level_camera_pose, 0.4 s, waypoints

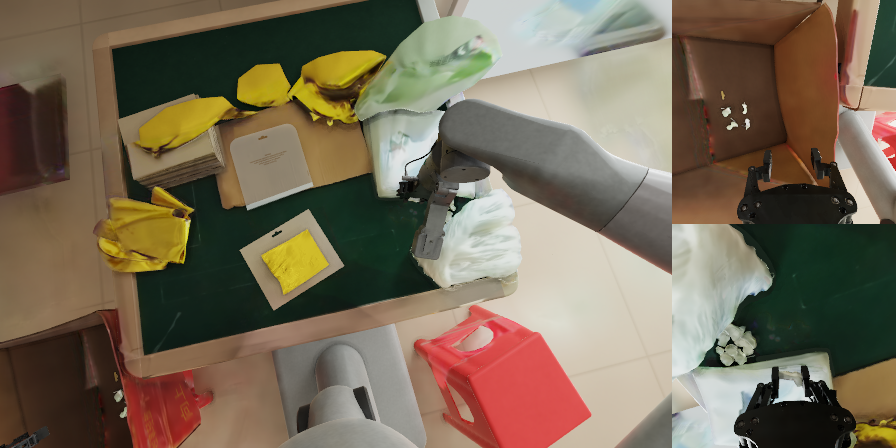R 166 609 176, 1 100 1, -100 1 9, 26. L -580 609 -291, 22 95 21, 90 -28 34, 49. Camera 703, -1 98 19, 100 1 0
R542652294501600501400501509026 L355652177522595521590472534049

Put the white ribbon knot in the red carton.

R536650290495600493401496514000 L359652180529593524588465533070
